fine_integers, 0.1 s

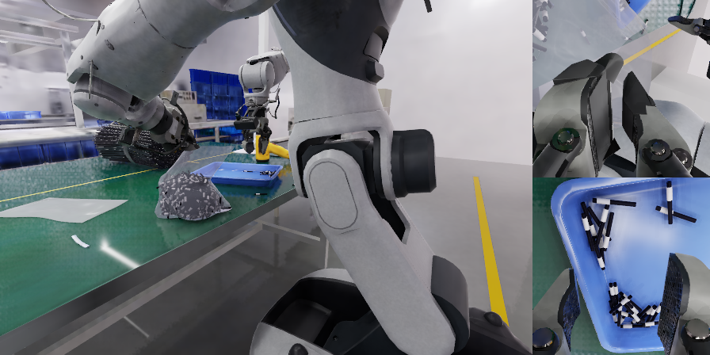R 232 -24 121, -5 9 -99, 98 21 -3, 46. L 222 258 183, 24 -83 -50, 13 -49 86, 0. Camera -302 691 273, 55 -79 -26, -82 -57 0
23177,-2361,12054,-19151,-23656,-520,4591,22238,25817,18250,20827,2883,1755,0

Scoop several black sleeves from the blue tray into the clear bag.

22859,-3984,9015,-18547,-24784,-127,4645,22209,25837,18253,20830,2887,1751,0
